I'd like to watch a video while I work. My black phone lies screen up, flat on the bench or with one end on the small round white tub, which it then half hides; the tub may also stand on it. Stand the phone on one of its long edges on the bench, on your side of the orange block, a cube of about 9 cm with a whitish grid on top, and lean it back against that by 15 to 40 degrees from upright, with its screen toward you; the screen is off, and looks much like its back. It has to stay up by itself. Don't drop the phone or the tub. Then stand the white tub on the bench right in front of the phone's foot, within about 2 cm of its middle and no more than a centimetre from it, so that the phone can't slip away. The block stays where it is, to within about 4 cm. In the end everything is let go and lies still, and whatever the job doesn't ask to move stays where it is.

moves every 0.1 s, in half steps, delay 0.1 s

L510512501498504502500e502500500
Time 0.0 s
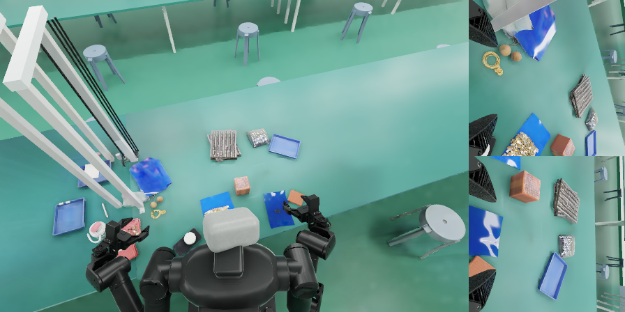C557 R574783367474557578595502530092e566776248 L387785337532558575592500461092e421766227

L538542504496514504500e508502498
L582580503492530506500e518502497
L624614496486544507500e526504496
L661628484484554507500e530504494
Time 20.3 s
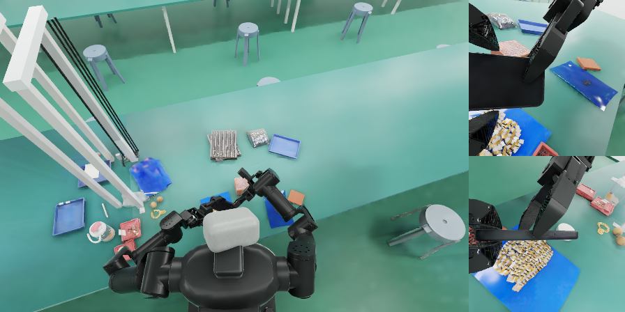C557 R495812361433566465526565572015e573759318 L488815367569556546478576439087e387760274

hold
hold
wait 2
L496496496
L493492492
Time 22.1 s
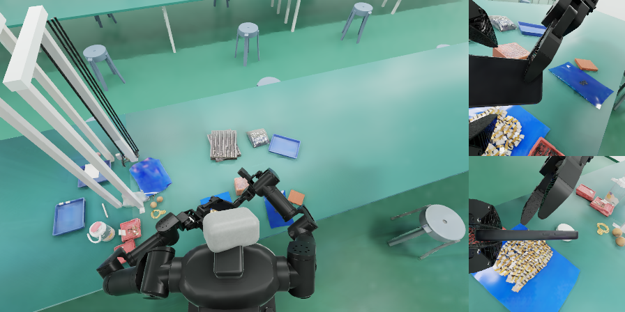C557 R495812361433566465526565572015e573759318 L486811363569556546478577440092e383756271

Re510494505 L494494494
R506502500 L496494494
R504504500 L494496494
L494496492
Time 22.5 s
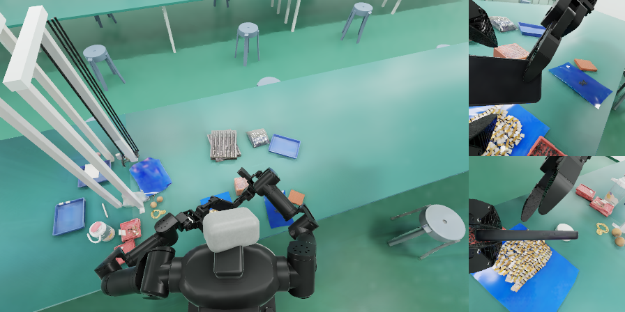C557 R495812362433566465526564572015e574758318 L485810362569556546478577440092e382755271

L496498494
hold
hold
hold
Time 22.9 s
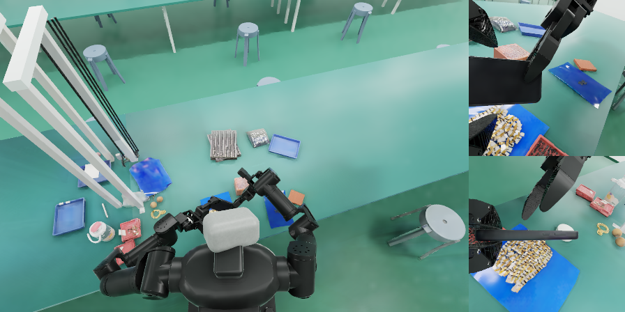C557 R495812361433566465526565572015e574758318 L484810362569556546478577440092e381754270

hold
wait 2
R502502504502498500490e502500500
R507506510506496500490e506496500
R517514519512494499490e512494503
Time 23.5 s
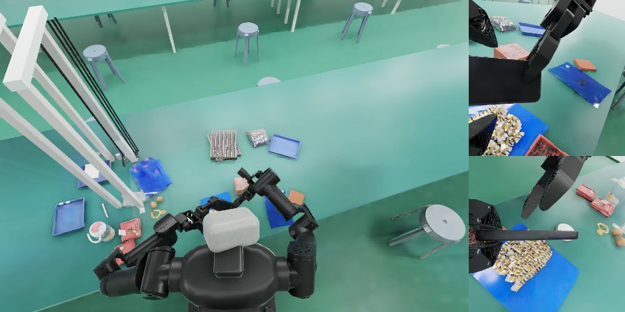C557 R495812362433566465525564573015e574758318 L484810361569556546478577439092e381754270

R526520530518490497490e516490503
R534526538522486497490e520486505
R541528543524484497490e522482507
R549530545526482496490e526480508
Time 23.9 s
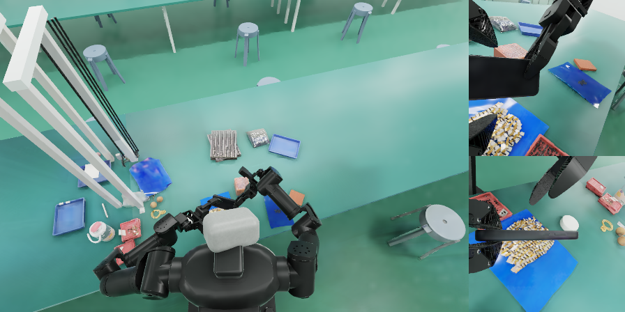C557 R500816368437571469518553583015e577756319 L484810361569556546478577439092e381754270

R553528545528480496490e526478508
R557528546528478494490e526478506
R563526544528478494490e528476506
R564522540526478496490e528476504
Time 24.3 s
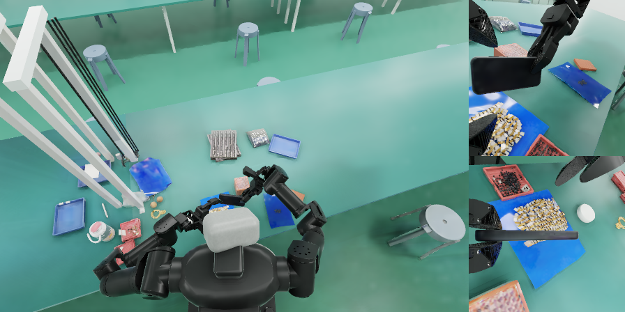C557 R510822377443578475505534594015e583751320 L484810361569556546478577439092e381754270

R566518534524478495490e528476504
R564516528522478495490e526478502
R559512522520480495490e522480501
R553510517516484495490e520482501
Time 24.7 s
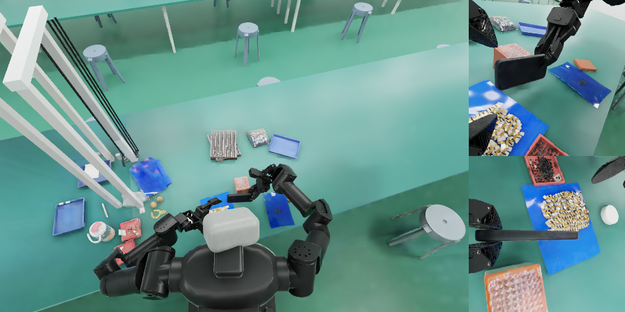C557 R522825383448583480489517598015e588747321 L484810361569556546478577439092e381754270

R543506513512486497490e516486501
R534504508508488498490e510490501
R522504505506494498490e506494500
R510502503e504496500
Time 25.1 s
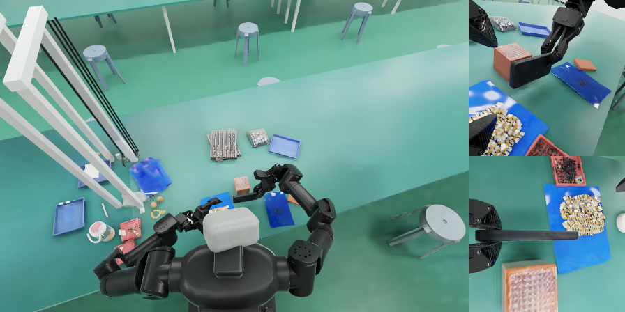C557 R530826386451585482480509598015e591744321 L484810361569556546478577439092e381754270

hold
hold
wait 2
R500504502
R500508504
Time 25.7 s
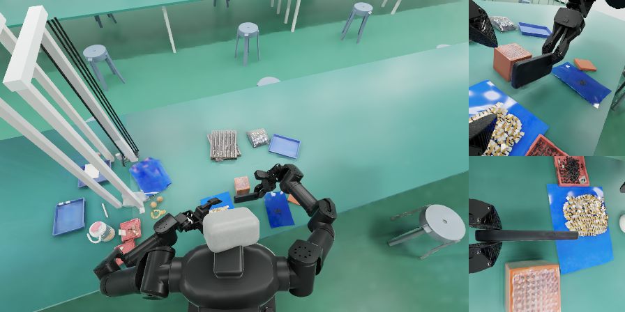C557 R531827386451586483480508598015e591744321 L484810361569556546478577439092e381754270

R500512506
R496512506
R498508504
R498508504498502500490
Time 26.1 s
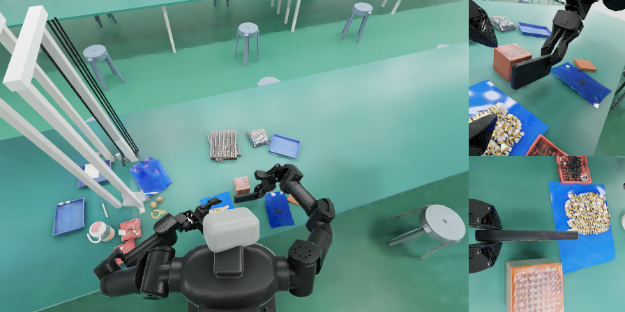C557 R531828387451586483480508598015e589745322 L484810361569556546478577439092e381754270

R498512506
R496512506
R498512504
R498512504
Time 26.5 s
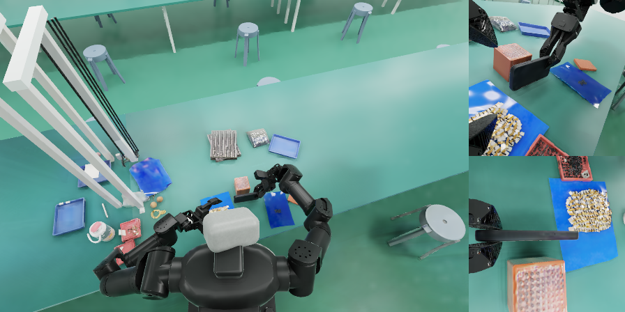C557 R531830388451586483481509598015e587745323 L484810361569556546478577439092e381754270

R498514504
R498512502
R498512500
R498512500
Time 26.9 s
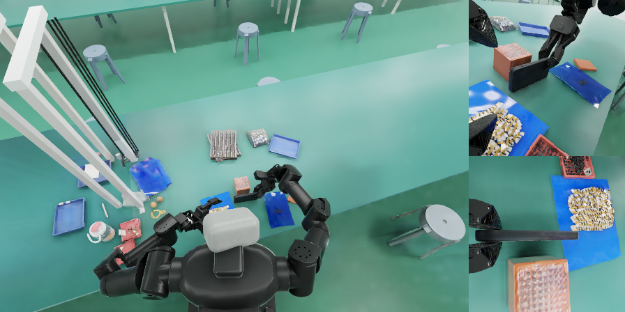C557 R530833388451586483481509598015e586746323 L484810361569556546478577439092e381754270

R498510500
R500500500
hold
R500500498
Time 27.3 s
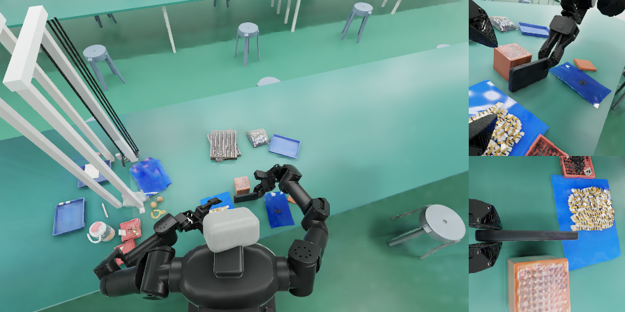C557 R530833389451585483481509598015e585746324 L484810361569556546478577439092e381754270

R502502496
R502502496
R502504498
R502504498
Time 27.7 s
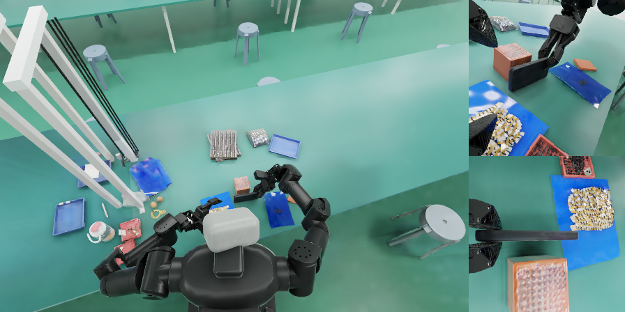C557 R530832389451586483481509598015e586746323 L484810361569556546478577439092e381754270

hold
hold
hold
hold
R498500500500500500515
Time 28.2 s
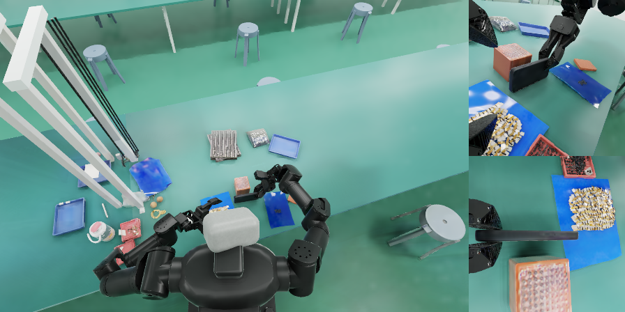C557 R531833388451586483481509598015e586746323 L484810361569556546478577439092e381754270

R498500500500500500515
R500500500500500500512
R502502500500500500506
R502502500
